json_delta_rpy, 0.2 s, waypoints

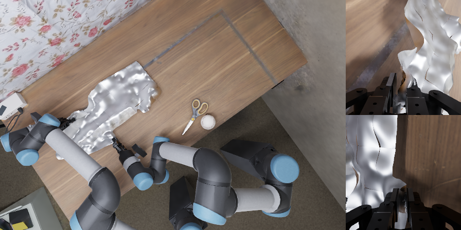R 541 297 43, 81 9 -58, -57 -6 -82, 9. L 751 405 73, -14 -82 -55, -62 -36 70, 9. Camera 412 47 1429, 5 -4 -100, -59 -81 0

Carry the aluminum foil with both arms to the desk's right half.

{"right": {"position": {"x": -0.4, "y": -0.5, "z": 16.9}, "rotation": {"roll": 0.1, "pitch": 0.0, "yaw": -0.1}, "grip": 0.00}, "left": {"position": {"x": 0.0, "y": 0.0, "z": 16.4}, "rotation": {"roll": 0.1, "pitch": -0.1, "yaw": 0.0}, "grip": 0.00}}
